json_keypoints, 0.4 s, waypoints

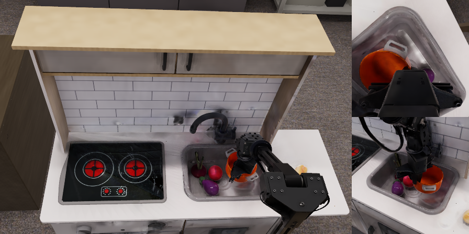R 251 -16 26, -3 1 -100, -79 61 2, 4. Camera -193 257 858, 61 -12 -78, -9 -99 8
{"arm": {"points": [254.3, -16.4, 146.2, 260.7, -23.2, 25.9, 241.7, -8.4, 26.5]}}

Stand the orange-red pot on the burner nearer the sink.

{"arm": {"points": [246.8, 50.3, 201.2, 252.7, 44.4, 81.1, 236.8, 56.6, 81.4]}}
